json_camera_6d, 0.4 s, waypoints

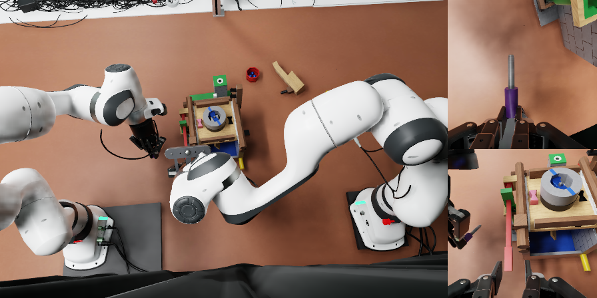R -105 44 982, -9 -25 96, 99 -8 7, 33. L -251 21 1094, 12 71 70, 94 14 -30, 16. Camera 1171, -1 -35 -94
{"right": {"position": [-0.105, 0.044, 0.982], "rotation": [-0.061, -0.965, -0.257, 0.994, -0.083, 0.074], "gripper": 0.033}, "left": {"position": [-0.251, 0.021, 1.094], "rotation": [0.310, -0.694, 0.650, 0.944, 0.140, -0.300], "gripper": 0.016}}

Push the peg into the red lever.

{"right": {"position": [-0.125, 0.058, 1.021], "rotation": [-0.112, -0.962, -0.249, 0.993, -0.119, 0.014], "gripper": 0.032}, "left": {"position": [-0.280, 0.009, 1.066], "rotation": [0.624, -0.525, 0.579, 0.776, 0.328, -0.539], "gripper": 0.000}}
